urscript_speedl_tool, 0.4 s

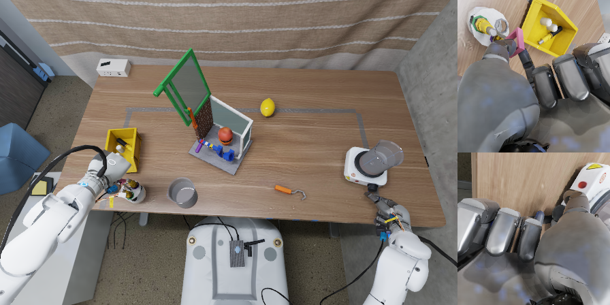R 499 831 206, -41 63 66, -79 -61 9, 42, tips -58 -136 238, -55 -189 239, -26 -143 137, -5 -145 133, 14 -152 126. L -359 693 230, -46 89 2, 6 0 100, 7, tips -54 161 213, -55 177 214, -29 154 120, -8 155 117, 11 162 110. Camera 863, -2 91 42, 100 2 0

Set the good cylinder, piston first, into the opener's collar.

speedl(in_tool([0.000, 0.000, 0.000, 0.00, 0.00, 0.00]), a=5) # right
rq_move(135) # right
set_thumb([0.000, 0.000, 0.000]) # right
set_index([0.000, 0.000, 0.000]) # right
set_middle([0.000, 0.000, 0.000]) # right
set_ring([0.000, 0.000, 0.000]) # right
set_little([0.000, 0.000, 0.000]) # right
speedl(in_tool([0.002, -0.001, -0.001, -0.26, 0.00, 0.49]), a=5) # left
rq_move(255) # left
set_thumb([0.000, 0.000, 0.000]) # left
set_index([0.000, 0.000, 0.000]) # left
set_middle([0.000, 0.000, 0.000]) # left
set_ring([0.000, 0.000, 0.000]) # left
set_little([0.000, 0.000, 0.000]) # left
